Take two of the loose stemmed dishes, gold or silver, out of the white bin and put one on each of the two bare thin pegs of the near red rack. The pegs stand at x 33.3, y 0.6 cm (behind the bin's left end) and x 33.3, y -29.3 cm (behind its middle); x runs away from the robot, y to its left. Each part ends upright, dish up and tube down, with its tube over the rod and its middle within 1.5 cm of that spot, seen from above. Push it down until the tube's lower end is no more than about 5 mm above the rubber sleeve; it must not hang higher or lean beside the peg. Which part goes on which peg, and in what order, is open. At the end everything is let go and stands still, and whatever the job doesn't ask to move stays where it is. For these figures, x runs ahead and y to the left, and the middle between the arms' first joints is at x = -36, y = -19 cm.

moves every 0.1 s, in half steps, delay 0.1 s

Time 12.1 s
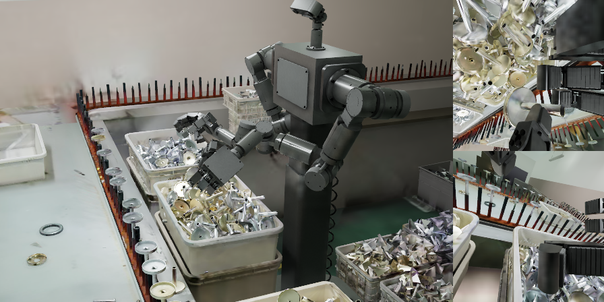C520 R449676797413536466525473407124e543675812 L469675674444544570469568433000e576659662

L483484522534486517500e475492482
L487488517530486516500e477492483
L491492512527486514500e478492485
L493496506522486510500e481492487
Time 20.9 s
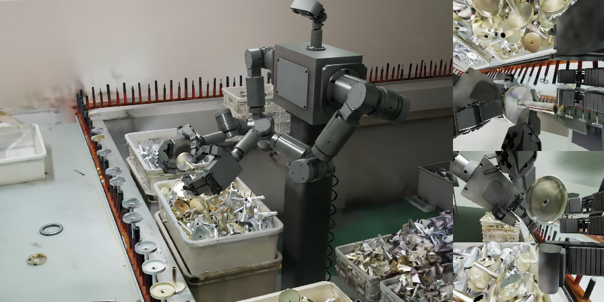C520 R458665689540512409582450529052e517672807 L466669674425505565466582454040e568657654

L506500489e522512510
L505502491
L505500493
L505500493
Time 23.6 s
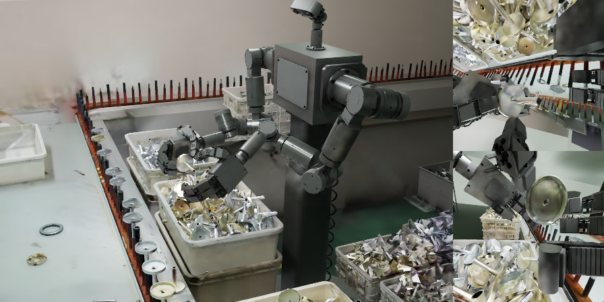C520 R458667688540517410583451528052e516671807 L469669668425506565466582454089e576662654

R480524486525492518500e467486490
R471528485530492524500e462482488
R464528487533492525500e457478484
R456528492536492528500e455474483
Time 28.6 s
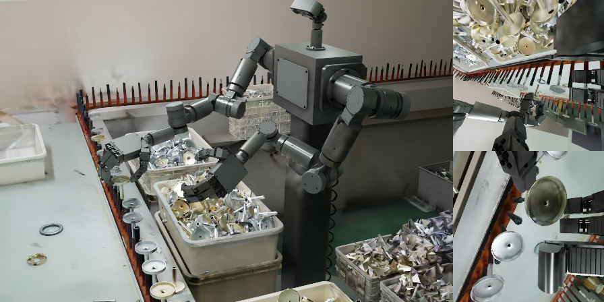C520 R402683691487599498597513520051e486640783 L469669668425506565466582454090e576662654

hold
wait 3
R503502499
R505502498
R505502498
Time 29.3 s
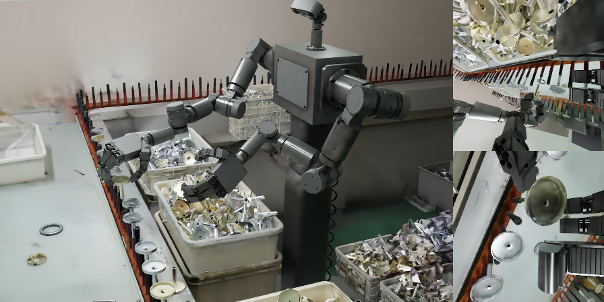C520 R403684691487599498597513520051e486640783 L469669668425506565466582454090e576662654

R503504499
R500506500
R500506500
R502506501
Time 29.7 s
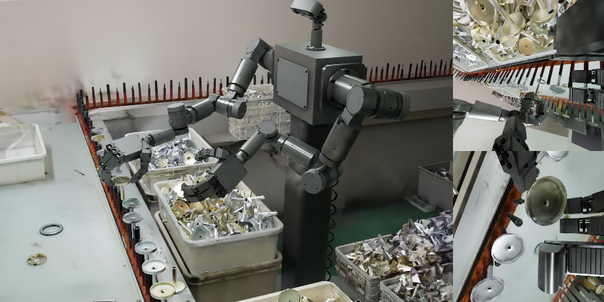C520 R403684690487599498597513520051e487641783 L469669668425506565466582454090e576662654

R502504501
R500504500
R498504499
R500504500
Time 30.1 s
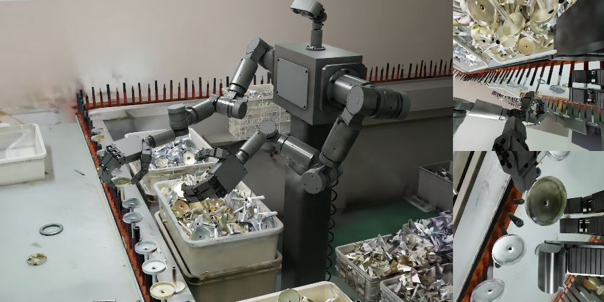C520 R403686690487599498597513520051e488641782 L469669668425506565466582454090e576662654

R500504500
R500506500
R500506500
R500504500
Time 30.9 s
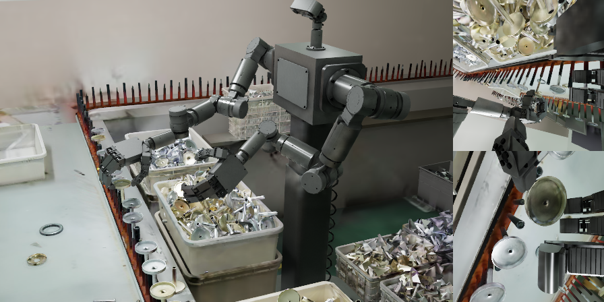C520 R403687690487599497597513520051e489641781 L469669668425506565466582454090e576662654

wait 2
R500512500
R500524500
R499524502
R497520501501498503505
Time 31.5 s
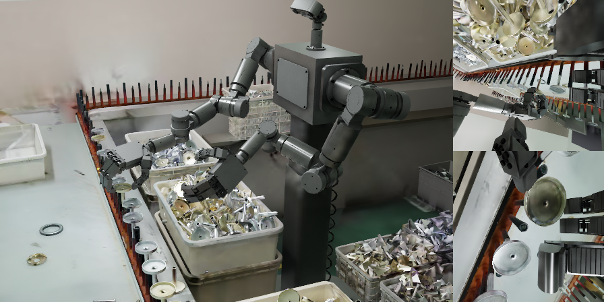C520 R404691690488599497597512520050e489640779 L469669668425506565466582454090e576662654

R498518499501498503505
R497512501503500503505
R499504502502500501505
R499500502500500500540
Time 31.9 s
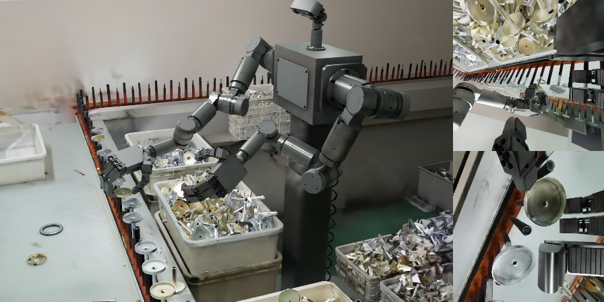C520 R404694690487599498597513521049e489637777 L469669668425506565466582454090e576662654

R500500500498500499540
R500500500500500500522
R500500500500500500511
hold
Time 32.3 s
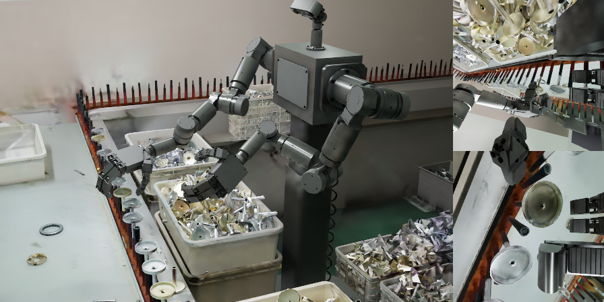C520 R404694689487599497597513521085e489637777 L469669668425506565466582454090e576662654

hold
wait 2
R501488498
R500476500
R503474499
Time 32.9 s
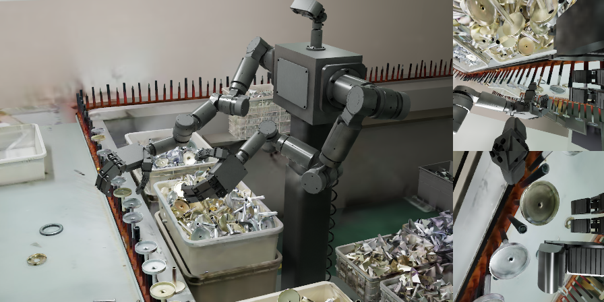C520 R403691690486599498597514521086e490639778 L469669668425506565466582454090e576662654

R503484497
R503482497
R500474500
R501474498
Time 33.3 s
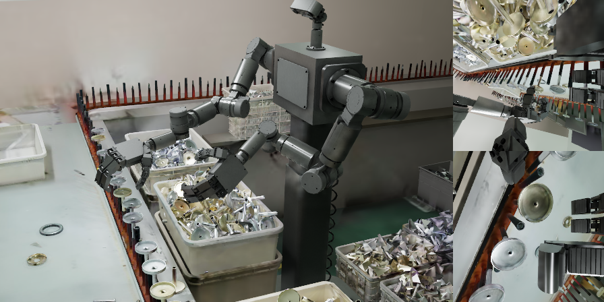C520 R404687690487599498597514521087e490641780 L469669668425506565466582454090e576662654

R503474499
R502474501
R500474500
R500484500
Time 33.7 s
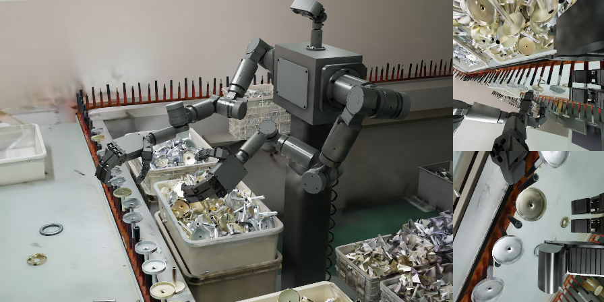C520 R404681690488599497597512521087e487642784 L469669668425506565466582454090e576662654

R500494500
hold
hold
hold
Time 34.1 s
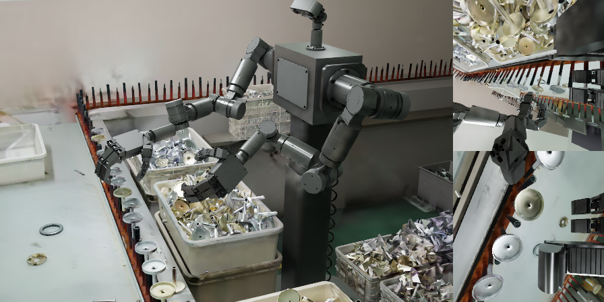C520 R404680689488599496597513521087e486641785 L469669668425506565466582454090e576662654

R496500505e499502504
R489500517501502503500e495506513
R481498534502502507500e493514530
R475496550501502509500e490522543
R473498562503502510500e490526556
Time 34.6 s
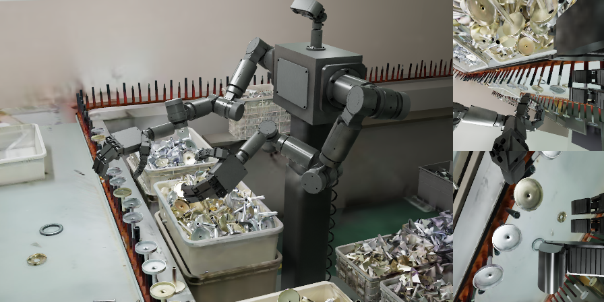C520 R401678695484599497597517520087e485643789 L469669668425506565466582454090e576662654

R476498570504500512500e489526569
R487496576504496512500e489528581
R498498580506494513500e494526592
R516502577507492511500e496522597
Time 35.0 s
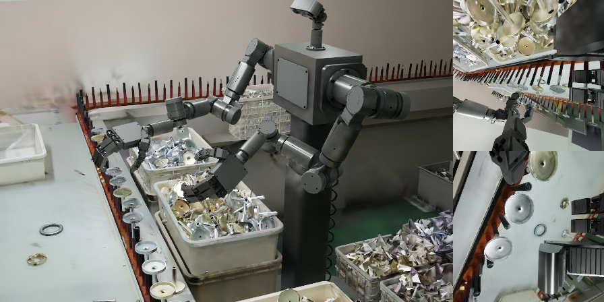C520 R397677712473596500594526522087e482649807 L469669668425506565466582454090e576662654

R534504575509488510500e500516603
R553508571510484508500e503508608
R574512566511480506500e506498609
R592516562513478505500e509490608
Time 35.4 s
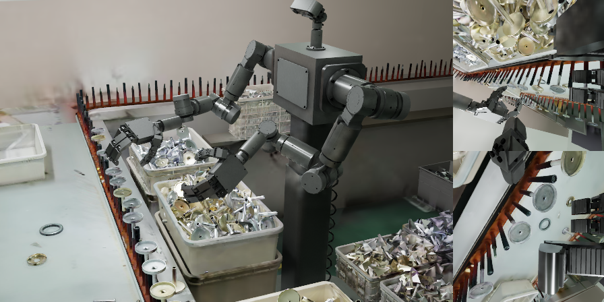C520 R406678725467594503589530533087e482651827 L469669668425506565466582454090e576662654

R607518557513476499500e511480602
R618520555513474494500e511472596
R628520552512474492500e511466590
R630518551512476490500e511462579
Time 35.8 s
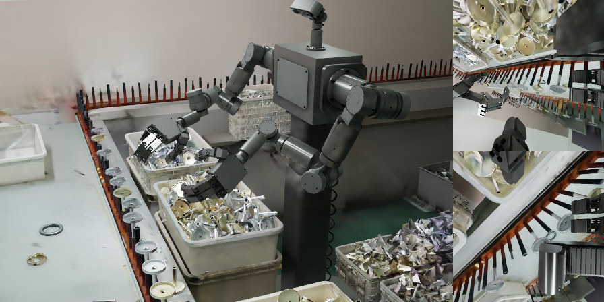C520 R434681738468594505580524555087e485646850 L469669668425506565466582454090e576662654

R627512549511476487500e510458570
R622508545509478486500e509458561
R612504542509480486500e507460550
R595500537509484486500e507462539
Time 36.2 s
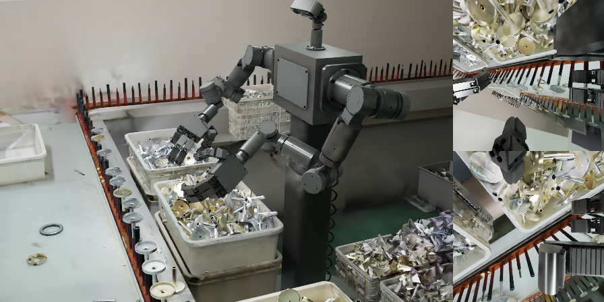C520 R461683748476597508571512569087e487638864 L469669668425506565466582454090e576662654

R577496529507488488500e504468529
R556496521503490491500e503476520
R531498514502494494500e502486511
R511500506e500496504
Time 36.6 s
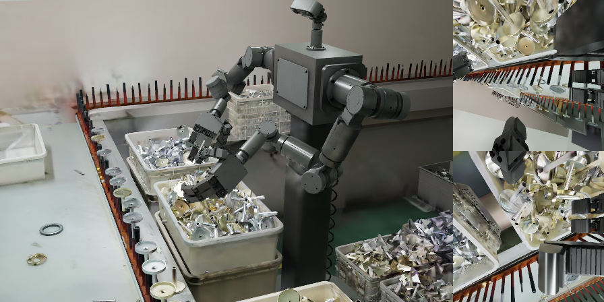C520 R473683753482598510566505575087e488633869 L469669668425506565466582454090e576662654

hold
hold
hold
hold
R504512501502504505460
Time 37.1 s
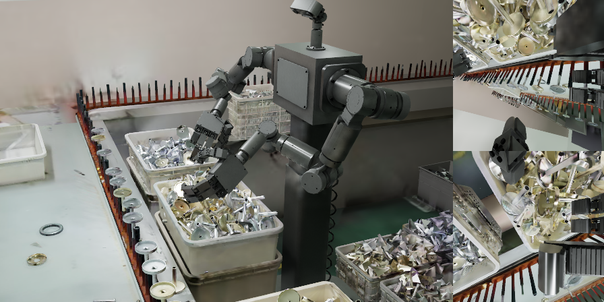C520 R473683753482598510566504575087e488633869 L469669668425506565466582454090e576662654

R507524505504508508460
R509528505504508508492
R507528505505508508486
R507526503504510508500
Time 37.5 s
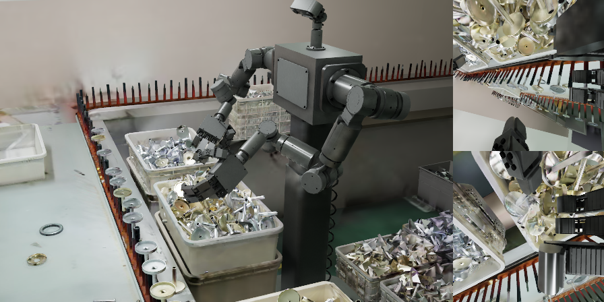C520 R474688754476596515570507571031e495641869 L469669668425506565466582454090e576662654

R506522502502508505500e551550495
R507522505504506506500e555550495
R511526504504508506500
R509528503504510508500
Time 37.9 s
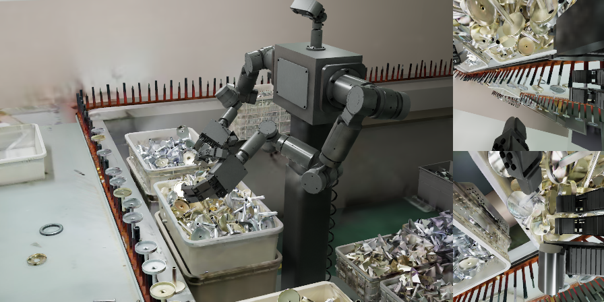C520 R476693755471594519574509567031e504651867 L469669668425506565466582454090e576662654

R507526505504510508500
R507526505504508508500
R505522504504508508500
R497520507e539516498
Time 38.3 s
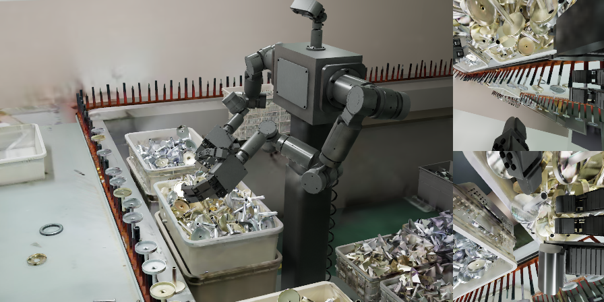C520 R477698756467591524577512562031e514657865 L469669668425506565466582454090e576662654

R490520509e521502506
R490518509
R488516508
R487516506
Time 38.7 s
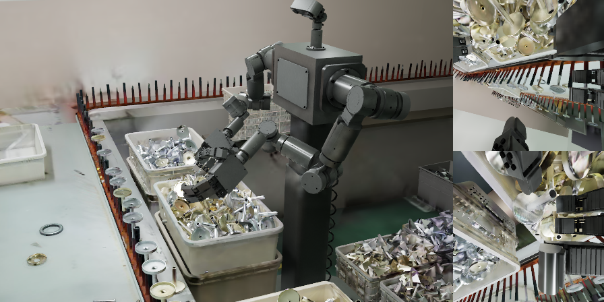C520 R474702758467591524578512561031e517659865 L469669668425506565466582454090e576662654

R488512504500498500495
R490508503500498500495
R495504502500500500471
R498502499500500500473
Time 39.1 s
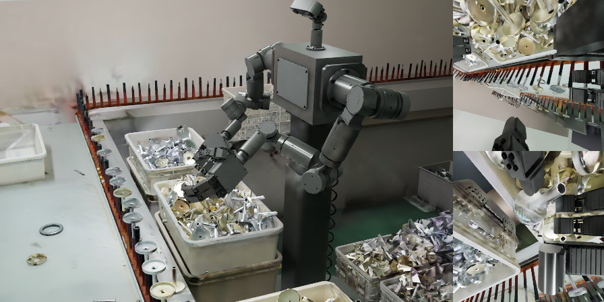C520 R473705759467591524578512562014e517658866 L469669668425506565466582454090e576662654

hold
hold
hold
R495490502
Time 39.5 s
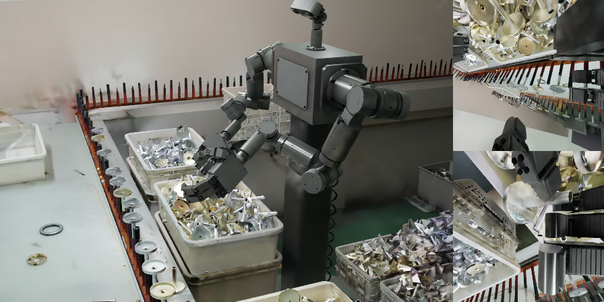C520 R473705759467591524577512562000e516658866 L469669668425506565466582454090e576662654

R489478502
R487476501
R487476501
R485476501
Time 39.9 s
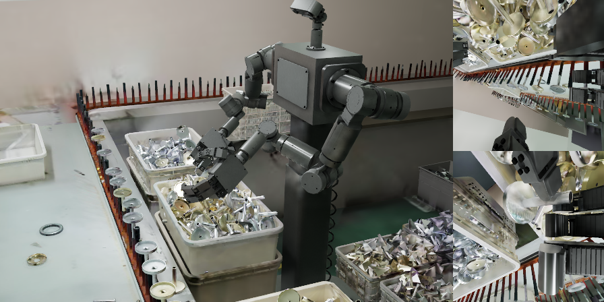C520 R471701759467591524578512562000e513656867 L469669668425506565466582454090e576662654

R487476501
R487476501e487492501
R489480502
R496478500
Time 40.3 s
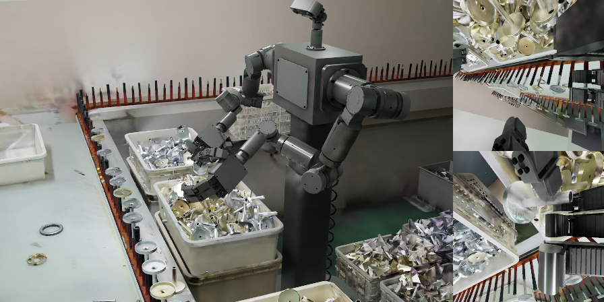C520 R468696759467591524577511562000e509653867 L469669668425506565466582454090e576662654

R498474499
R500472500
R499474502
R500474500
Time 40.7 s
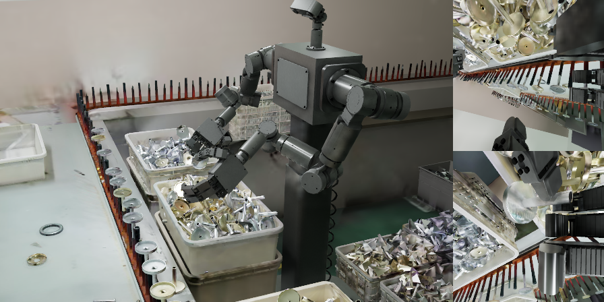C520 R467690759467591524577512562000e506651867 L469669668425506565466582454090e576662654

R500472500
R500476500
R500490500
hold
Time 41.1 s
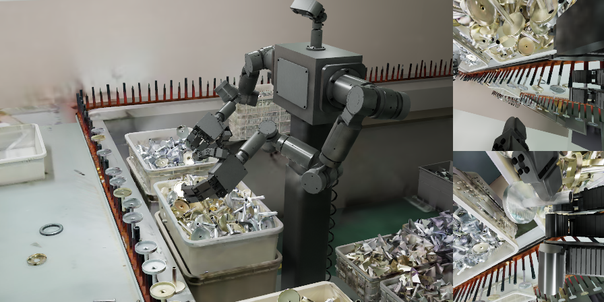C520 R467685759467591524577512562000e503650867 L469669668425506565466582454090e576662654

hold
hold
R498498495496502499500e503506497
R492494480489506496500e509516488
R484488462479510492500e515530476
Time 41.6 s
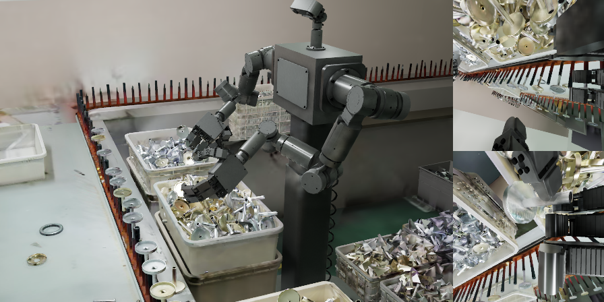C520 R467685758469593521579512560000e504652865 L469669668425506565466582454090e576662654

R478480445468514488500e522542463
R473472430461516485500e529550451
R465464421453518483500e536556437
R462458418448520479500e542556426
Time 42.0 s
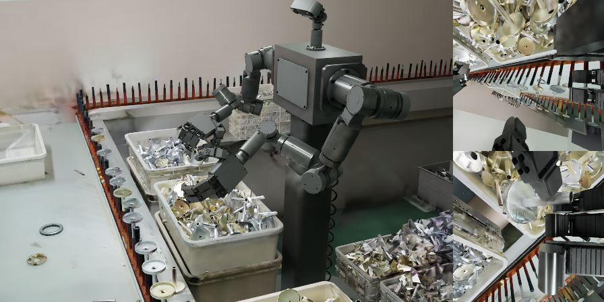C520 R462680745480598500586517548000e509660857 L469669668425506565466582454090e576662654

R460452419446518478500e545554414
R458446418443518475500e548548405
R459444421442516472500e547540396
R463444427442512472500e548530394
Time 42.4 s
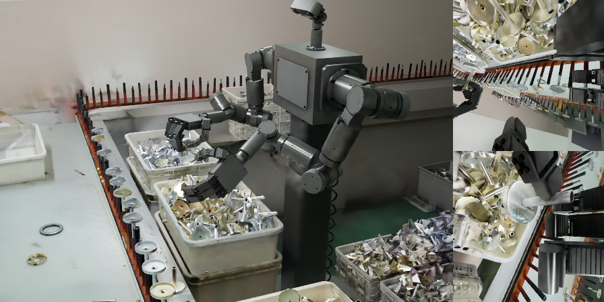C520 R452668725499589455596514526000e520671836 L469669668425506565466582454090e576662654

R468448432445510471500e546520393
R472450438447508470500e544508395
R478452445450504473500e540500399
R484458451456502475500e536492409
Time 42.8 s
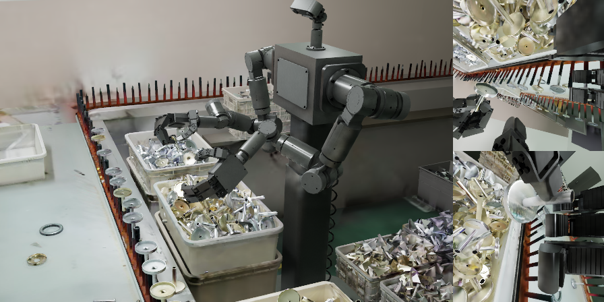C520 R446657712513562423599500517000e529674814 L469669668425506565466582454090e576662654

R488462457462500477500e529488421
R494468466466500481500e521486437
R496476475476500485500e517488455
R497486486488500491500e503494480
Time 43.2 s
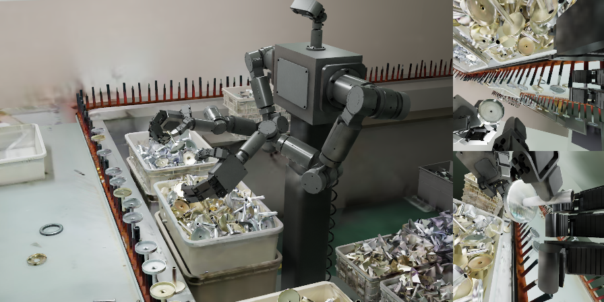C520 R445650705520540411598491518000e535672801 L469669668425506565466582454090e576662654

R500496496e500498496
hold
hold
hold
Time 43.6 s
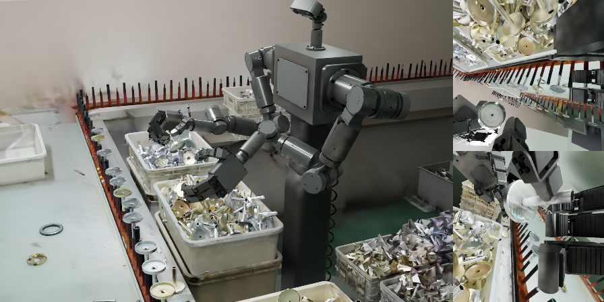C520 R444650704521537410598489518000e535672798 L469669668425506565466582454090e576662654

hold
L497502507506502500500e500500500
L486506527521506501500e497498501
L473508550538512501500e492496504
L466502568552514502500e490494505
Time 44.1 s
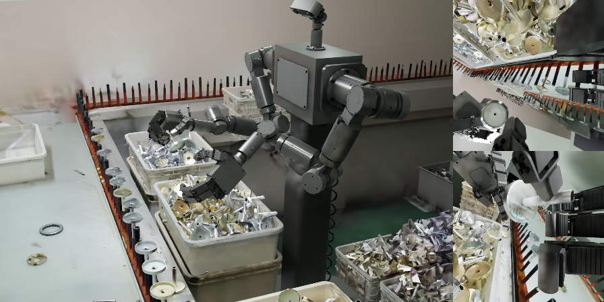C520 R444650704521537410598489518000e535672798 L467671672427498568465587465090e575662654

L462488578560514505500e488492504
L464472578563514509500e488494504
L469464567559510507500e490494505
L477464549547508507500e492494505
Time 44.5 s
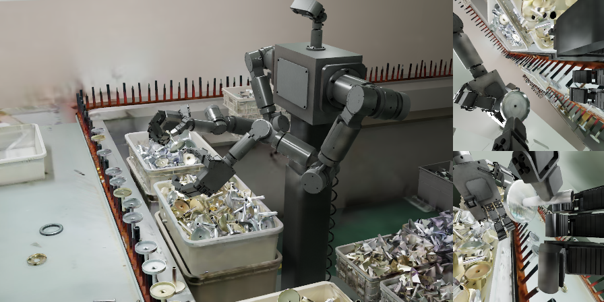C520 R444650704521537410598489518000e535672798 L459667690435460565459590515090e573660655

L487472529528504504500e495498502
L494490511510502502500e496498500
L499498502
hold
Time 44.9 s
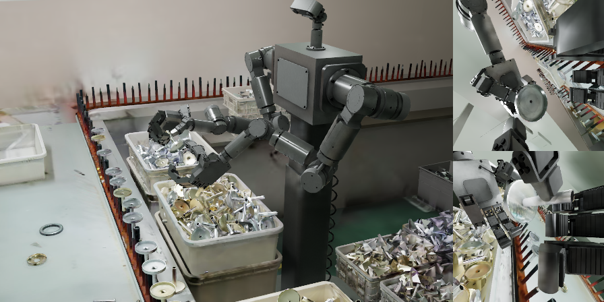C520 R444650704521537410598489518000e535672798 L457663694438450561457586527090e572660656

hold
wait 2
L495492507500500500492
L489484513500498500492
L486480514e498480546
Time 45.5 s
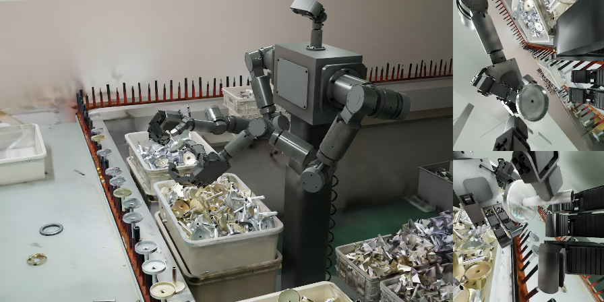C520 R444650704521537410598489518000e535672798 L457662695438450560457586527083e572659657

L488478515e503478555
L489480517
L487482517
L492488510e500482530
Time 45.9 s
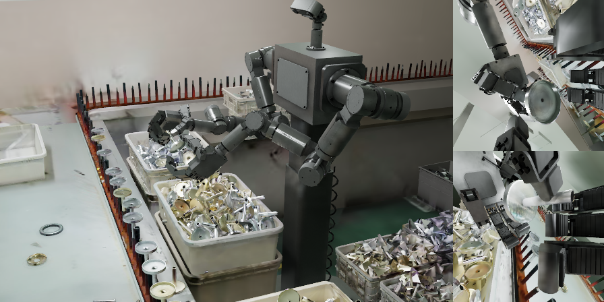C520 R444650704521537410598489518000e535672798 L454657699437450560457586527082e571655665

L497492503501500498463e504490523
L500500500503500499463
L500500500500500500507
hold
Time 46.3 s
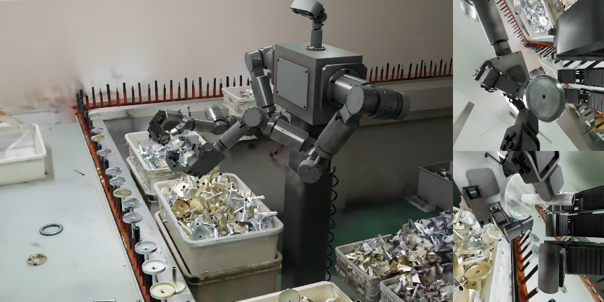C520 R444650704521537409598489519000e535672798 L453656699437450560457586527048e570653668

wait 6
L500500500500500500525
L500500500500500500525
L500502500500500500508
hold
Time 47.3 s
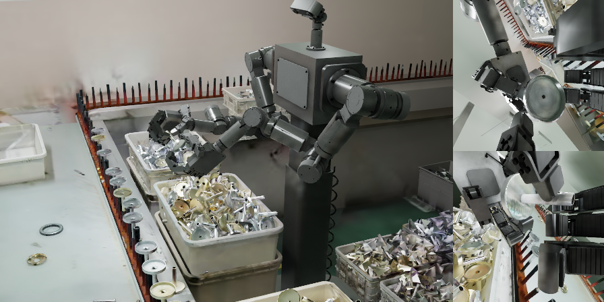C520 R444650704521537409598489519000e535672798 L453656699437450560457586527064e570653668

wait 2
L501498503501498498500
L503498503500496496500
L503498503498496493500
L503500503498496493500
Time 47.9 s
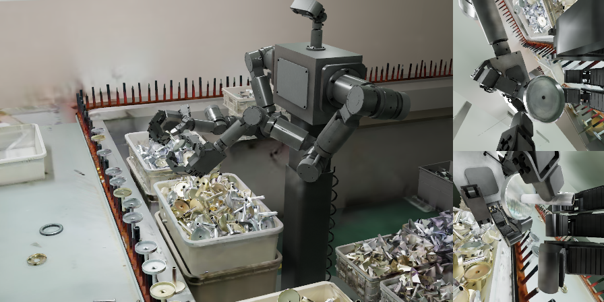C520 R444650704521537409598489519000e535672798 L454656699434453559460588526064e570652669

L503498503498496495500
L503498503498496495500
L503498503498496495500
L504500501498496493500
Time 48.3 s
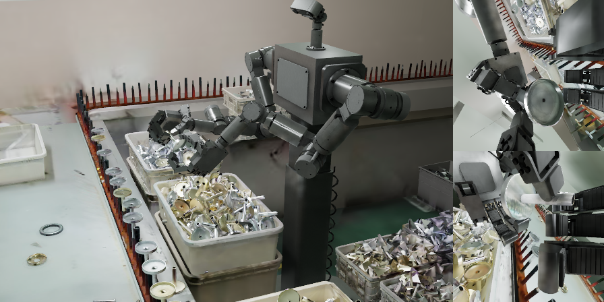C520 R444650704521537409598489519000e535672798 L454656700430457557463590523065e569649672

L505500504498494493500
L505498504498496495500
hold
hold
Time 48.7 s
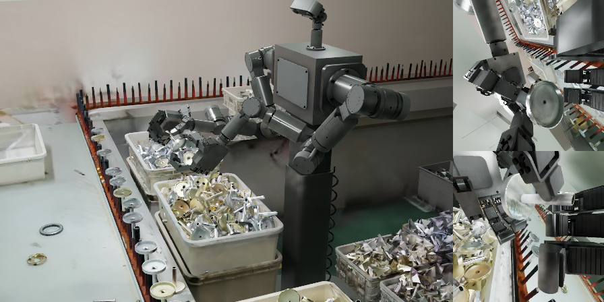C520 R444650704521537409598489519000e535672798 L455656700427460555465591521066e568647674

hold
hold
L497498501
L497494501
L499496502500500500480
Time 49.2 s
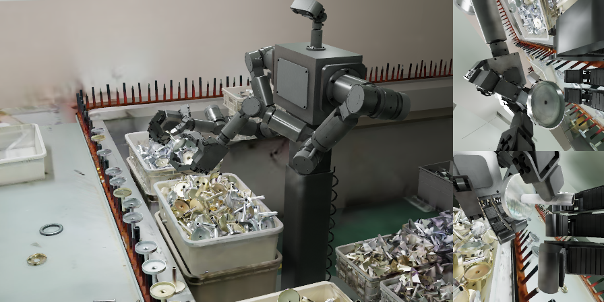C520 R444650704521537409598489519000e535672798 L455656700427460556466592521066e568647674

L500498500500500500479
hold
hold
hold
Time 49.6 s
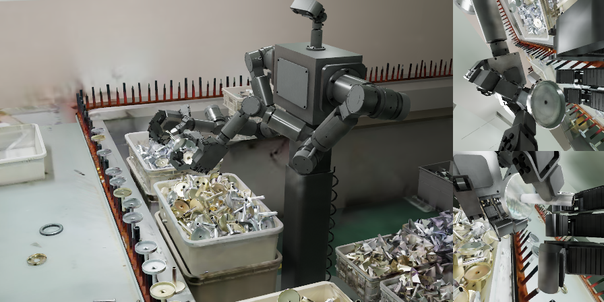C520 R444649704521536409598489519000e535672798 L455656700427460556466592521053e568647674

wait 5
R500500500500500500537
R500500500500500500537
R500500500500500500517
hold
hold
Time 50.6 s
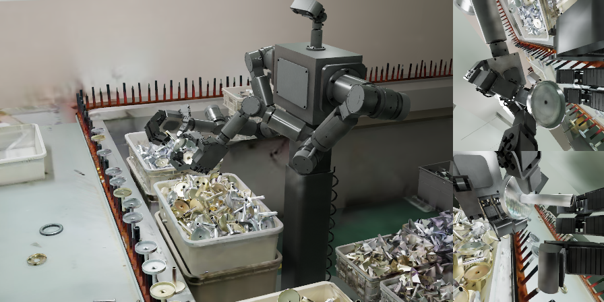C520 R444649704521537409598489519034e535672798 L455656700427461556466592520053e568647674

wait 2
R492492505500500500507
R484486513500500500507
R484484515
R482484515
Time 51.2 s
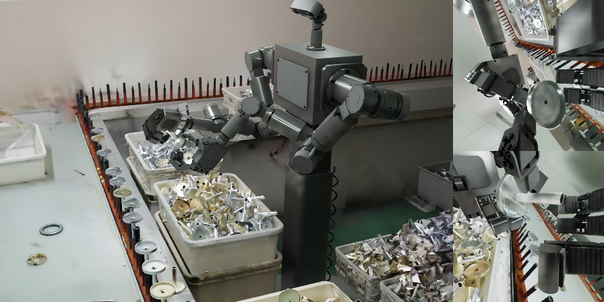C520 R442648706521537409598489518040e532672801 L455656700427461556466592520053e568647674

R488490508
R490490509499500502540
R484484513500498500540
R484484513500498500526
